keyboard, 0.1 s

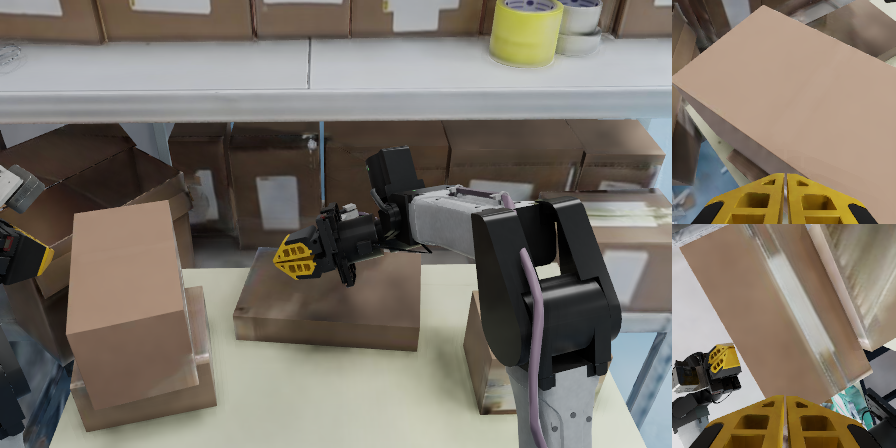R -71 534 643, -95 31 -1, 29 88 -38, 0. L -352 474 580, 52 60 60, 77 -4 -63, 0. Camera 740, 0 60 80, 100 0 0

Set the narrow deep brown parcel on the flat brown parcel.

R> a9 q1 L> a4 f3 i1
